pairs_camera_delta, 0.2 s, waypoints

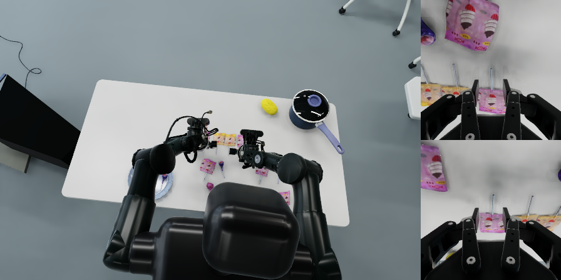R 151 54 1314, 4 1 100, -99 -10 4, 39. L -34 31 1326, 8 18 98, -100 -2 9, 39. Camera 1268, 1 -38 -92

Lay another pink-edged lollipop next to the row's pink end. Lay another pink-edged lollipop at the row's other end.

R: position x=+28 y=+23 z=-34 rotation rx=+0.7 ry=+0.2 rz=+1.2 grip=+1 | L: position x=+1 y=+12 z=-33 rotation rx=+0.5 ry=-0.3 rz=-1.1 grip=+2
